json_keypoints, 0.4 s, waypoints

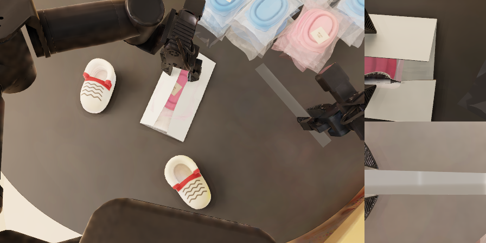R 423 -269 63, 14 20 -97, 82 -57 0, 30. L 449 105 32, 0 0 -100, -1 -100 0, 61. Camera 164 12 824, 18 6 -98, 30 -95 0
{"right": {"points": [405.6, -293.7, 179.2, 402.3, -255.0, 62.9, 443.6, -283.4, 63.1]}, "left": {"points": [449.4, 104.5, 151.9, 449.2, 63.9, 31.9, 449.7, 145.2, 31.9]}}

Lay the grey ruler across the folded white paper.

{"right": {"points": [389.0, -272.5, 180.7, 385.5, -234.4, 64.9, 423.5, -255.5, 65.0]}, "left": {"points": [449.5, 104.5, 152.1, 449.5, 63.5, 32.2, 449.9, 145.4, 32.1]}}
